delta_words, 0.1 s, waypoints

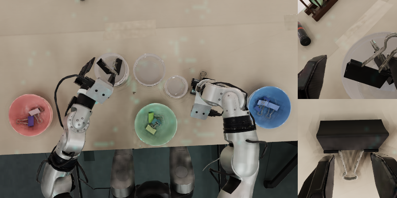R 162 706 28, 4 99 15, -97 0 26, 35. L -133 628 76, 34 42 84, 73 45 -52, 63. Camera 722, -1 100 -2, 100 1 0

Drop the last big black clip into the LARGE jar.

R right 4 down 6 away 1 tipright 1 open 1 L left 3 up 5 near 3 tipaway 0 close 13
